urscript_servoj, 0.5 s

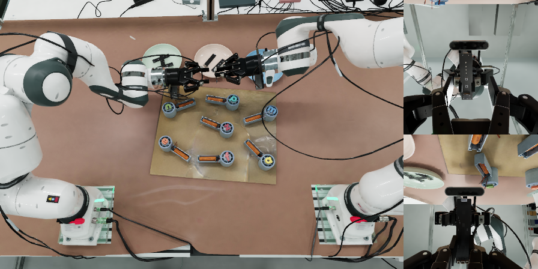R joints -5 29 40 -117 95 136 37, 489 -20 213, 1 96 -29, -100 1 2, 20. L joints -6 42 -20 -112 -106 105 -23, 497 23 179, -2 -100 8, 100 -2 0, 54. Camera -68 26 1037, 34 2 -94, -1 -100 -3
servoj([-0.0912, 0.5144, 0.6961, -2.0439, 1.6564, 2.3782, 0.6372]) # right
rq_move(198) # right
servoj([-0.0993, 0.7341, -0.3572, -1.9572, -1.8415, 1.8404, -0.3927]) # left
rq_move(100) # left

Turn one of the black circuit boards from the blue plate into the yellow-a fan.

servoj([-0.1192, 0.5054, 0.7220, -2.0489, 1.6871, 2.3611, 0.6062]) # right
rq_move(255) # right
servoj([-0.0987, 0.7116, -0.3569, -1.9844, -1.8471, 1.8536, -0.3917]) # left
rq_move(101) # left
